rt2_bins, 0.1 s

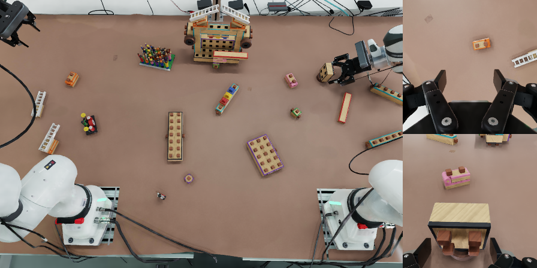R 605 -536 31, -1 78 -63, 100 1 0, 82. L 582 707 308, 14 -8 -99, -85 50 -16, 70. Camera -49 58 1044, 33 1 -95, 1 -100 -1

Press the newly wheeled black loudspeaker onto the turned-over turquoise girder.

0 128 128 128 128 128 128 18 128 128 128 128 128 128 53
